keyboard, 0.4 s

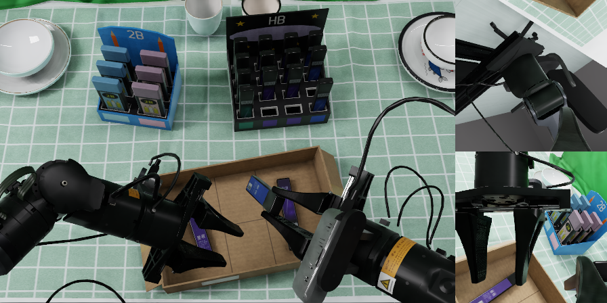R 53 541 166, -74 39 55, 39 -41 82, 22. L -12 638 147, 81 57 -13, 47 -50 73, 38. Camera 851, -1 92 39, 100 1 0

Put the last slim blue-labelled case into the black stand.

R> a1 r18 w44 k6 e9 x22 L> a10 f14 s2 i6 e4 j8
